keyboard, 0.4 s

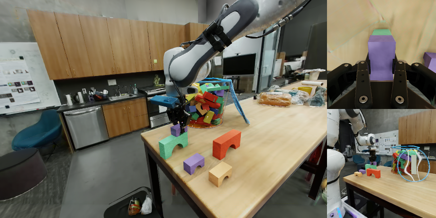R 50 271 541, 2 100 1, 63 -1 -77, 36. Camera 364, -3 29 96, 100 9 0

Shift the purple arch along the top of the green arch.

> f1 z28
